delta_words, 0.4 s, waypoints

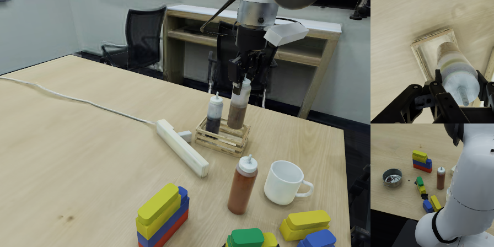R 172 270 586, 0 100 0, -74 0 -68, 43. Camera 494, 3 56 83, 100 -5 0

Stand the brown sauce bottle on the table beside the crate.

R right 2 down 5 near 96 tipaway 0 close 40
